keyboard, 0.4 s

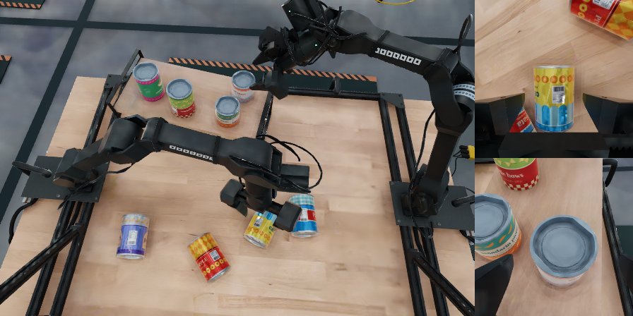R 55 583 528, -72 69 8, 11 0 99, 79. L 67 728 190, 10 95 -28, -86 23 47, 79. Camera 810, 1 89 45, 100 -2 0

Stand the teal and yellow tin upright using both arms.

L> d3 f35 s12
